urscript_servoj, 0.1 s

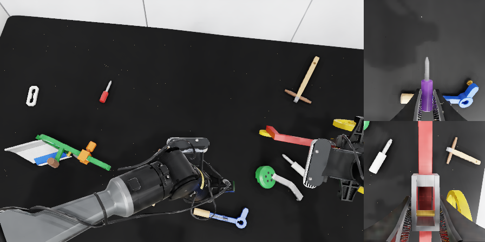R joints 6 71 -58 -5 49 -78, 313 -283 180, 52 2 -85, 85 -6 52, 23. L joints -56 106 -80 -4 54 -55, 230 -43 78, 7 -27 -96, 4 -96 27, 10. Camera 103 -8 800, 36 3 -93, 9 -100 0
servoj([0.0967, 1.2322, -1.0074, -0.0908, 0.8566, -1.3662]) # right
rq_move(197) # right
servoj([-0.9784, 1.8415, -1.4038, -0.0773, 0.9412, -0.9644]) # left
rq_move(230) # left

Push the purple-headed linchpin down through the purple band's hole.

rq_move(255) # right
servoj([-0.9434, 1.7901, -1.3934, -0.2232, 0.9740, -1.0464]) # left
rq_move(255) # left
